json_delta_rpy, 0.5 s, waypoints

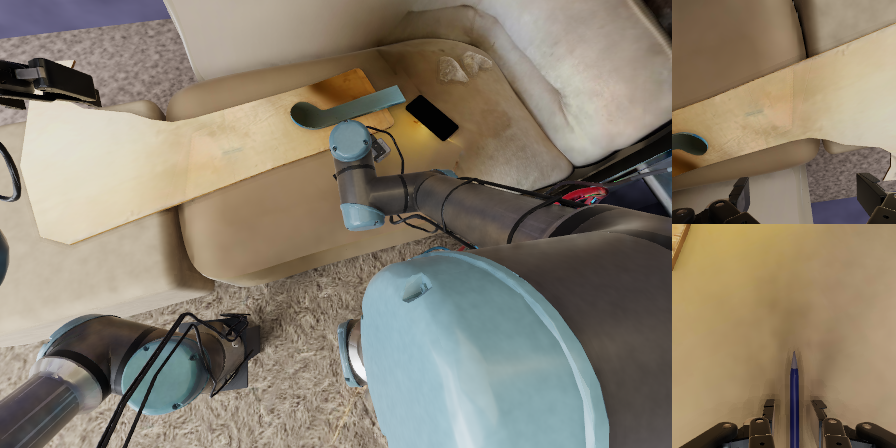R 398 -158 14, 13 -22 -97, -87 -49 0, 33. L 379 306 414, 47 1 -88, 1 100 2, 88. Camera 77 -11 743, 28 -9 -96, -11 -99 6

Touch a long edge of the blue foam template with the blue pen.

{"right": {"position": {"x": -0.1, "y": 0.0, "z": -4.6}, "rotation": {"roll": 0.0, "pitch": 0.2, "yaw": 0.0}}}
